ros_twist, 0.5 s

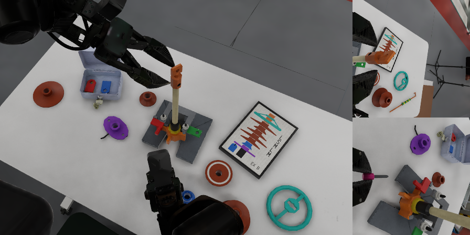R 392 -28 56, 51 45 -73, 67 -74 1, 12. L 525 13 324, 23 -79 -57, -96 -28 -1, 44. Camera 157 -213 954, 40 22 -89, 49 -87 0

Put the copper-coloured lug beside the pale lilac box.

right_twist: {linear: {x: -0.003, y: 0.002, z: -0.061}, angular: {x: 0.01, y: 0.00, z: 0.00}}
right_gripper: {position: 0.000}
left_twist: {linear: {x: 0.006, y: -0.024, z: -0.018}, angular: {x: 0.00, y: 0.00, z: 0.01}}
left_gripper: {position: 0.011}
